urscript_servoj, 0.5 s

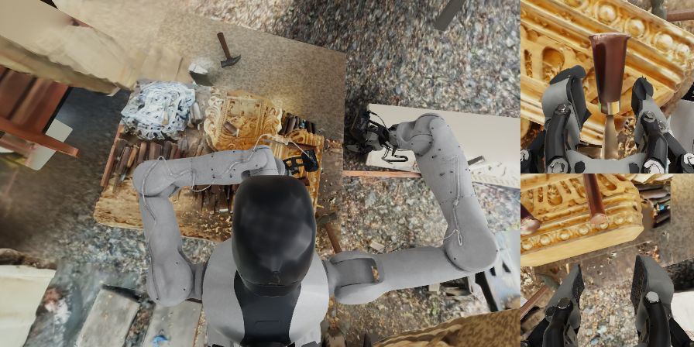R joints -96 30 107 -90 27 -56 46, 441 -308 340, 30 64 -71, 91 -42 0, 49. L joints -13 -73 -9 -105 -5 10 -68, 329 -117 251, 10 -49 -87, -98 -21 1, 44. Camera -21 9 1240, 36 0 -93, -2 -100 0
servoj([-1.6774, 0.5179, 1.8642, -1.5781, 0.4797, -0.9708, 0.8105]) # right
rq_move(151) # right
servoj([-0.2312, -1.2657, -0.1652, -1.8321, -0.0940, 0.1696, -1.1859]) # left
rq_move(161) # left

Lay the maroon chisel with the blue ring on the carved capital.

rq_move(148) # right
servoj([-0.2465, -1.0914, -0.1955, -1.9328, -0.1195, 0.2136, -1.2188]) # left
rq_move(159) # left
